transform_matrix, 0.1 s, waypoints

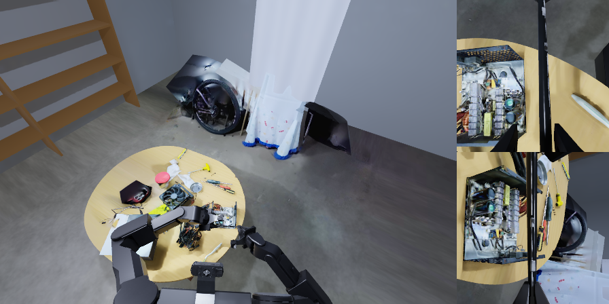R 388 -114 164, 74 53 -42, 50 -1 87, 4. L 397 6 174, 16 -55 -82, -98 3 -21, 26. Camera -82 -57 1214, 69 1 -73, 4 -100 2
right matrix: -0.452 0.502 0.738 0.388 0.851 -0.007 0.526 -0.114 0.269 0.865 -0.423 0.164; gripper: 0.004
left matrix: -0.135 -0.978 0.157 0.397 -0.837 0.028 -0.546 0.006 0.530 -0.205 -0.823 0.174; gripper: 0.026

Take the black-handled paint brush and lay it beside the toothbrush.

right matrix: -0.453 0.504 0.735 0.389 0.849 -0.008 0.529 -0.115 0.272 0.864 -0.424 0.165; gripper: 0.000
left matrix: -0.130 -0.981 0.145 0.393 -0.838 0.031 -0.545 0.003 0.530 -0.192 -0.826 0.165; gripper: 0.000
